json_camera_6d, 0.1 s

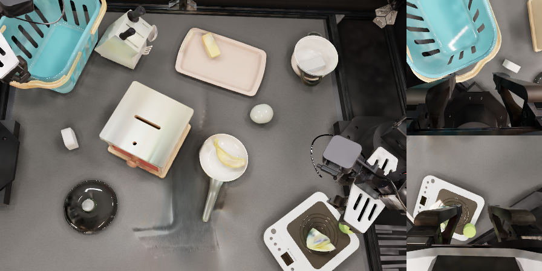R 260 111 655, -24 20 95, 53 -79 30, 38. L -358 -129 630, 1 18 98, 73 67 -13, 52. Camera 781, 10 -30 -95
{"right": {"position": [0.260, 0.111, 0.655], "rotation": [-0.813, -0.577, -0.079, 0.533, -0.792, 0.299], "gripper": 0.038}, "left": {"position": [-0.358, -0.129, 0.630], "rotation": [0.678, -0.724, 0.125, 0.735, 0.666, -0.131], "gripper": 0.052}}

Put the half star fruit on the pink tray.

{"right": {"position": [0.259, 0.119, 0.651], "rotation": [-0.799, -0.597, -0.071, 0.554, -0.777, 0.297], "gripper": 0.052}, "left": {"position": [-0.358, -0.129, 0.630], "rotation": [0.678, -0.724, 0.126, 0.735, 0.665, -0.130], "gripper": 0.052}}
